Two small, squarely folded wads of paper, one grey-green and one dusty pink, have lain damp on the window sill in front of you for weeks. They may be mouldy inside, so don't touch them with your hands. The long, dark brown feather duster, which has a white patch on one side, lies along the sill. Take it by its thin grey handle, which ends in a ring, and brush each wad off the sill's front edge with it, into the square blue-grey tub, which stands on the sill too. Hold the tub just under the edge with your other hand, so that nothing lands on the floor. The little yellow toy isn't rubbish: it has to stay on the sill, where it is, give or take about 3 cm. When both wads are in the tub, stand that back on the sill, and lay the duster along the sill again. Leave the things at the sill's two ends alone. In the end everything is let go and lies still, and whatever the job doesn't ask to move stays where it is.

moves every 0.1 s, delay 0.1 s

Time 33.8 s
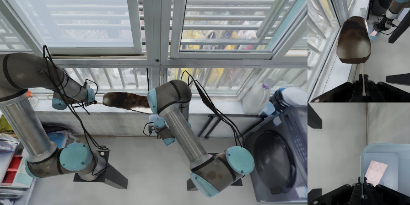C559 R506836379500599514503486599004 L393752404539592508520500402006

R524500498 L522501498500498500494
R524500498 L523500498500498500494
R524500498 L523500498500497500494
R524500498 L523500498
R524500498 L523500498
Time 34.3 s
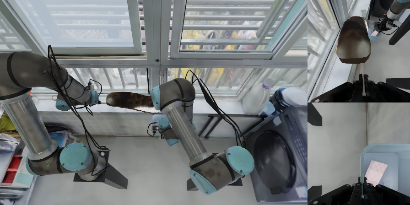C559 R514836378500599514503486599004 L400752404539591509522500402006

R525500498 L523500498
R525500498 L523500498500498500494
R525501498 L523500498
R524501498 L522500498500498500494
R524501498 L522501498
